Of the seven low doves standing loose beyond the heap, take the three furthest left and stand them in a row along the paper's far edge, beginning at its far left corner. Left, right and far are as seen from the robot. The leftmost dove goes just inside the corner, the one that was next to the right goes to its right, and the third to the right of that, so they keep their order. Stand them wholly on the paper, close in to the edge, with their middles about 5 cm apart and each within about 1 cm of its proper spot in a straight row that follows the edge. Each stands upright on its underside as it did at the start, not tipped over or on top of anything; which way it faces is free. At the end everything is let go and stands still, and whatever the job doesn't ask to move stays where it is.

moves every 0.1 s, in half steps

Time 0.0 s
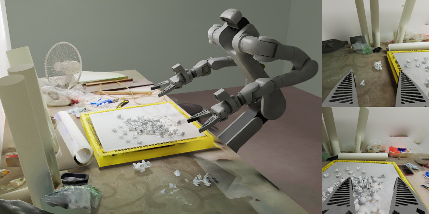C520 R489666766412536469466498594119e647616802 L536668644414540468466502594119e688612697

L490504505
L481508512501500498500
L460516522502502494486
L443518528503502492486
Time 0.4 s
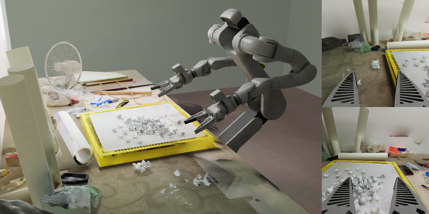C520 R489666766412536469466498594119e647616802 L531672647415543469467501594108e685618695

L449510522499502496494
L447508521499502496489
L441516527502502494489
L434514529502502494494
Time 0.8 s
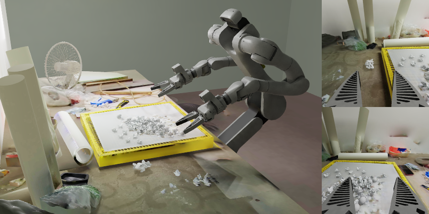C520 R489666766412536469466498594119e647616802 L520675654416547471468501595092e675634691

L458506515
L459510513499502496488
L449520524501502492488
L434520529501502492494
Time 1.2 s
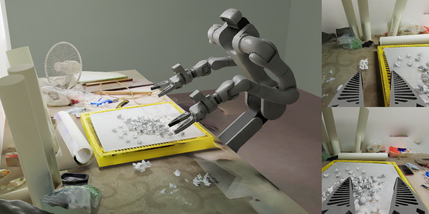C520 R489666766412536469466498594119e647616802 L511678659418551473470501595079e662647688

L457508514
L457508512501500498488
L449520524502500494488
L436522530503502492494
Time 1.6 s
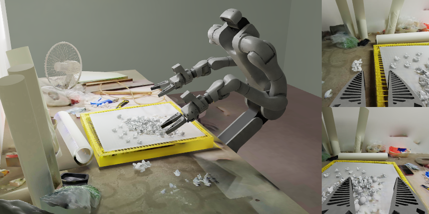C520 R489666766412536469466498594119e647616802 L501682664420554475471501596066e648655688

L458510515
L458510515501500496490
L449520524500500494490
L436522530502502494494
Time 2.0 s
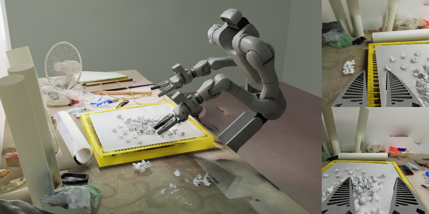C520 R489666766412536469466498594119e647616802 L492685669422557477472501596056e634660688

L458512516
L462516518501500496489
L458526523500500494489
L456526522500500494495
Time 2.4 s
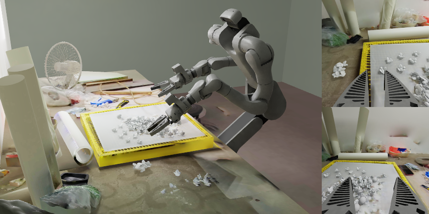C520 R489666766412536469466498594119e647616802 L483689673423560478473501596044e624662690

L462520516502500494500
L477512511
L483512506501502498500
L487518506501502496500
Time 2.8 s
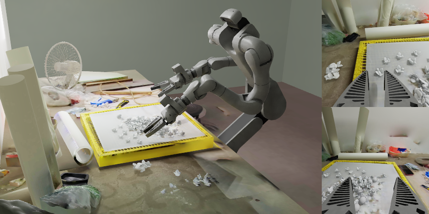C520 R489666766412536469466498594119e647616802 L479693675425562478473501596044e618662691

L485516507
L486512510
L488510509
L489508507501500498500
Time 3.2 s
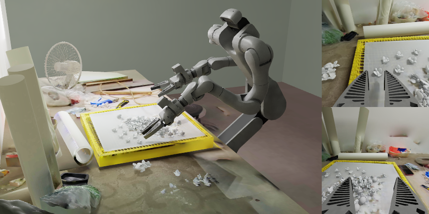C520 R489666766412536469466498594119e647616802 L477695676425563479474501596044e616662691

L492506505
L492506505
L493510506
L494506504501500498500e490502488
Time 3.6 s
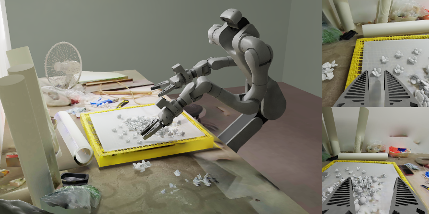C520 R489666766412536469466498594119e647616802 L475696677426564479474500596044e614662691

L495502502e492502486
hold
hold
hold
L502504501
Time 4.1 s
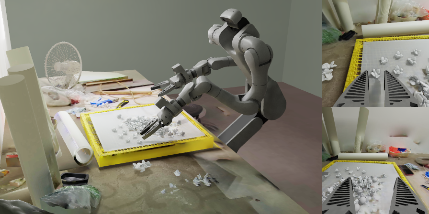C520 R489666766412536469466498594119e647616802 L475696677426564479474501596044e613663690

hold
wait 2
L496506499
L491512497
L481518495
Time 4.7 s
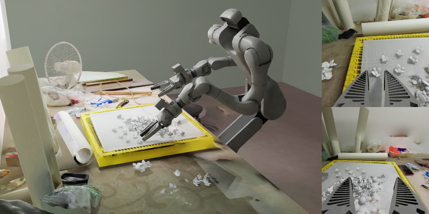C520 R489666766412536469466498594119e647616802 L474699677427565479473501596044e613663689

L472522494
L474522495
L476518496e490502479
L484510498501502503495e493502478
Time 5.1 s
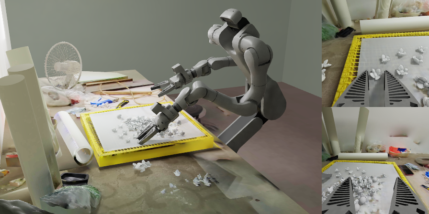C520 R489666766412536469466498594119e647616802 L470704676427565480474500597043e611663687

L489502494499500502495
L492498497499500502493
L494496500499500502493
L496496501499500502493
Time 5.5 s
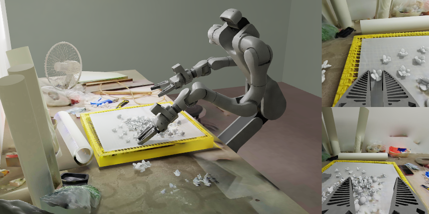C520 R489666766412536469466498594119e647616802 L469704675427565480474501597033e611663686

L497496501500500500493
L497496501500500500493
L497496501500500500493
L498498499499500502495
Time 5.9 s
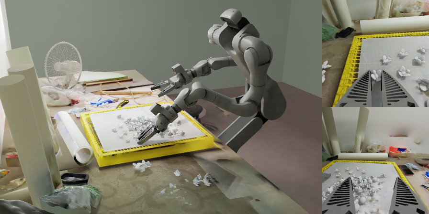C520 R489666766412536469466498594119e647616802 L469704675427565480474501597028e610663686

L498498499499500502495
L497486501500500500507
L499474502
L489452496
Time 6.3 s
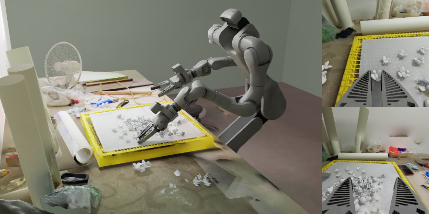C520 R489666766412536469466498594119e647616802 L469703675427565480474501597028e609663686

L479440492
L481456493
L489478494e491500490
L498492495e502500490
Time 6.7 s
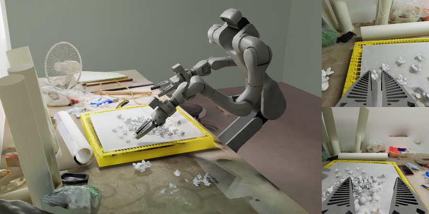C520 R489666766412536469466498594119e647616802 L467696675427565480474501597028e604662685

L499494496
L499494497
L499496497
L498496499
L498496499
L498494499
L498494499
L498496499
L498496499
L498496499
L498496499
L497496501
L497496501
L497496501
L499496502
L499496502
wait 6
L489500494
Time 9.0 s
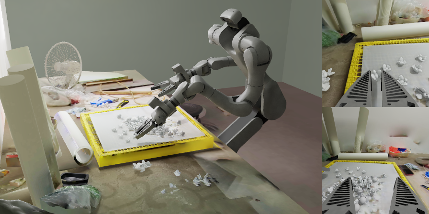C520 R489666766412536469466498594119e647616802 L467695674427565479474501597028e603662685

L479500488
L458500476502498501500
L439500469501496503500
L449496477
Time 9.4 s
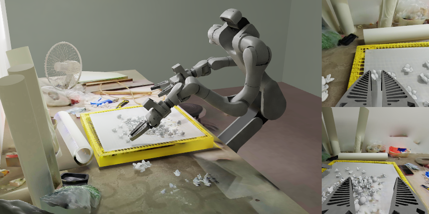C520 R489666766412536469466498594119e647616802 L459695669427564478472501596028e597661682

L449496477
L439500469500498500500e444486467
L432496464500496500500
L431496456
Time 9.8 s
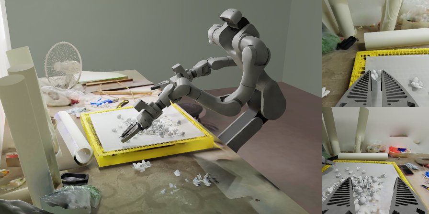C520 R489666766412536469466498594119e647616802 L449696664427565477470501596028e588659678

L432498460500496500500
L435498468
L457494482501498503500
L469506486
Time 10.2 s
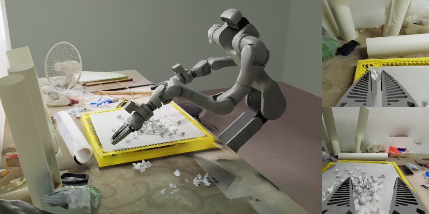C520 R489666766412536469466498594119e647616802 L438696658427564475468501595028e579655674

L473520488e482488468
L473520486e481486463
L479514475496498499500
L486510486
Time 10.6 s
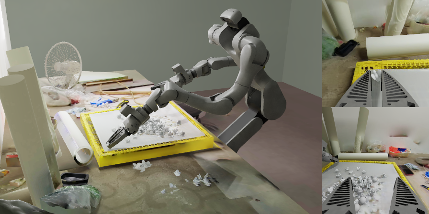C520 R489666766412536469466498594119e647616802 L434699656428564475468500595028e576653670

L489510494
L493512495
L495512496
L495512496e497496480
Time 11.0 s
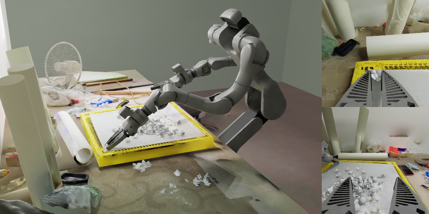C520 R489666766412536469466498594119e647616802 L432702655428564475468500595028e575653669

L493510495e497494478
L497510486
L495510492
L497508497500500500514
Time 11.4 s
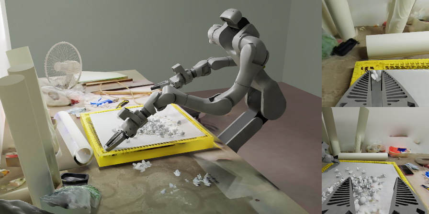C520 R489666766412536469466498594119e647616802 L431703654428564474467501594030e575652667

L498502499500500500511
L499502502502500501506
hold
hold
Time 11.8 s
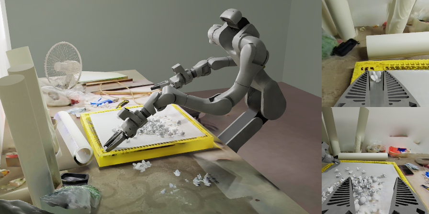C520 R489666766412536469466498594119e647616802 L431703654428564475467500594038e575652667

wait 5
L506492500
L510484502
L523466508
L532454512
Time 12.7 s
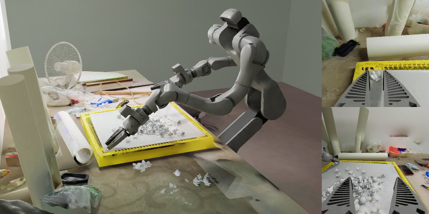C520 R489666766412536469466498594119e647616802 L434699655427564475467500595038e577653668

L542466530
L551482546
L541494540
L539498540499500497507e526512512
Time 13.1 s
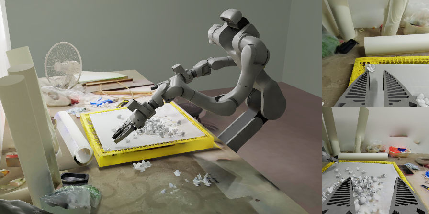C520 R489666766412536469466498594119e647616802 L441695662427564476467499595038e581656673

L545496546498500499507e529514513
L547498547498500499505
L547506545499500497505
L544506544499500497505
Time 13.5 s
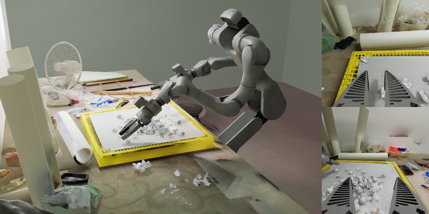C520 R489666766412536469466498594119e647616802 L450694673427564476468499595046e588659677

L539506533
L531506526e523508506
L520504516e514504497
L514502509
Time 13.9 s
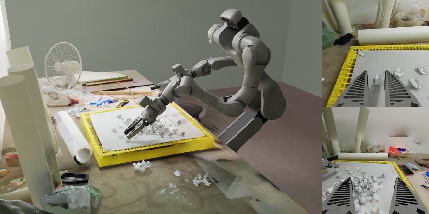C520 R489666766412536469466498594119e647616802 L455696678428565475467500595048e592660679

L513502511
L512502513
L512502509
L509500503
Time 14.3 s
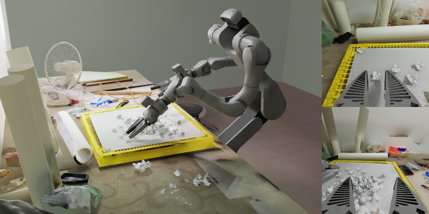C520 R489666766412536469466498594119e647616802 L457697681428565476468500595048e594661680

L508500503
L508500503
L508500501
L506498500
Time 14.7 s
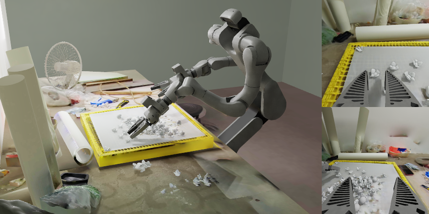C520 R489666766412536469466498594119e647616802 L458697682428565476468500595048e595661681

L503496497
L502496494
L500496494
L500496494
L500496494
L500496494
L500496494
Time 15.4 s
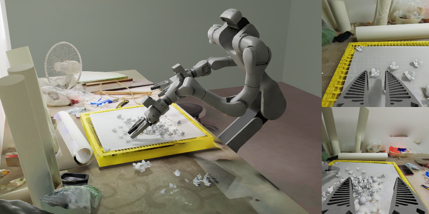C520 R489666766412536469466498594119e647616802 L459697682428565475468500595048e596661681

L501496496
hold
hold
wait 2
L496506499
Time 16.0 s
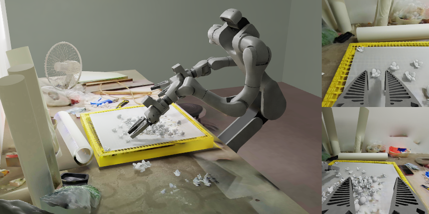C520 R489666766412536469466498594119e647616802 L459697682428565475467500594048e595661681

L491510497
L483520494
L476524491
L477524487
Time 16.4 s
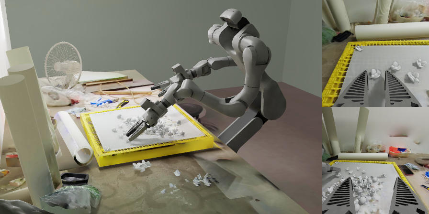C520 R489666766412536469466498594119e647616802 L457700681428565475467501595048e594661680

L479520488
L484514492500500500495
L489508494500500500495
L495502496500500500493
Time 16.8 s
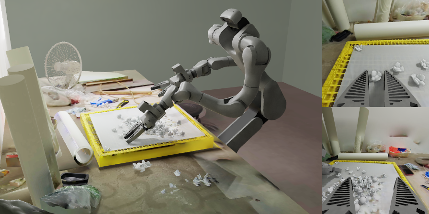C520 R489666766412536469466498594119e647616802 L454703680428565475467501595042e593660678

L497500497500500500493
L497500497500500500493
L497500497502500501493
L499502497502500501493
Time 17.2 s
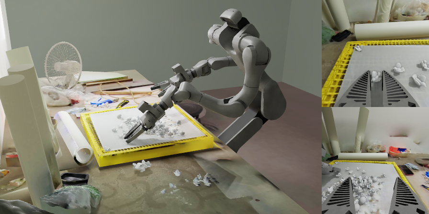C520 R489666766412536469466498594119e647616802 L454703680428565475467501595032e593660678

L499502502500500500493
L499500502500500500493
L499500502500500500493
L499500502500500500495
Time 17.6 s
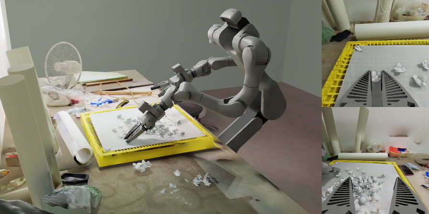C520 R489666766412536469466498594119e647616802 L454703679428565475467501594028e593660678

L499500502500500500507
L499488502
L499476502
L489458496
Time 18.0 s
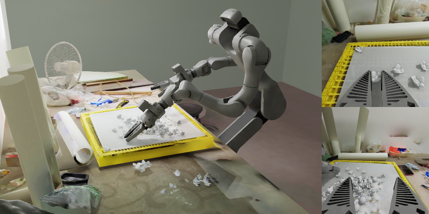C520 R489666766412536469466498594119e647616802 L453701679428565474467501594028e592660679

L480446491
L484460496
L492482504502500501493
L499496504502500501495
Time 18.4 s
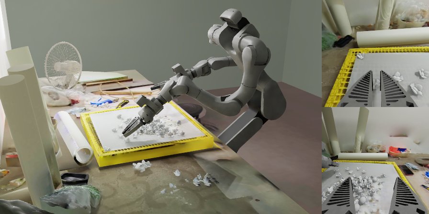C520 R489666766412536469466498594119e647616802 L451695678428564474467501594021e588659679

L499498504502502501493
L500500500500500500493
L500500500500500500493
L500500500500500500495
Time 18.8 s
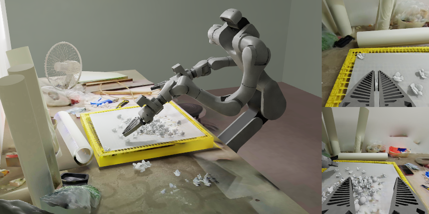C520 R489666766412536469466498594119e647616802 L451695678428564474467501594009e588659679

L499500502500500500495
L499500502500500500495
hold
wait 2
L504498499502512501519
